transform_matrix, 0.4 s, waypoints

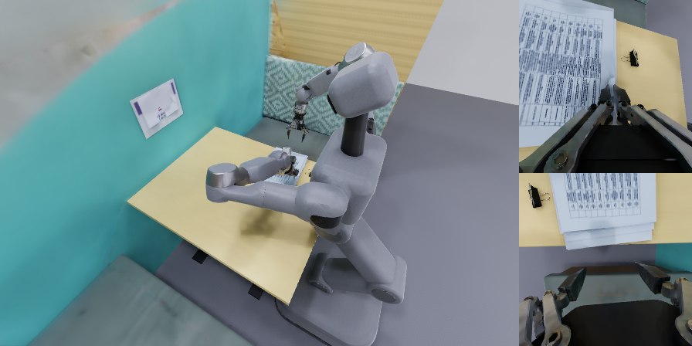R 355 -468 79, -2 18 -98, 100 9 -1, 88. L 241 -207 49, -11 -59 -80, -98 -9 20, 8. Camera -23 672 991, 34 -61 -72, -87 -49 0
right matrix: -0.084 0.996 -0.021 0.355 0.981 0.086 0.176 -0.468 0.177 -0.006 -0.984 0.079; gripper: 0.088
left matrix: 0.187 -0.976 -0.107 0.241 -0.803 -0.089 -0.589 -0.207 0.565 0.196 -0.801 0.049; gripper: 0.008

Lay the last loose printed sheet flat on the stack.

left matrix: 0.195 -0.974 -0.115 0.233 -0.804 -0.091 -0.588 -0.208 0.562 0.208 -0.801 0.047; gripper: 0.000
